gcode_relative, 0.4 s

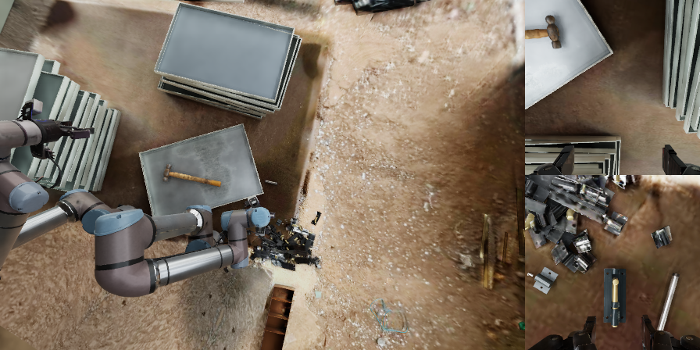R 233 -462 60, 0 0 -100, -23 97 0, 50. L 376 295 410, 45 -1 -89, 2 100 0, 88. Camera 283 -453 1211, 13 4 -99, 28 -96 0

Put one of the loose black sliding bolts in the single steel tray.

T1 G91 G1 X0.0 Y-0.2 Z0.3 A0.0 B0.0 C0.1 S49.7
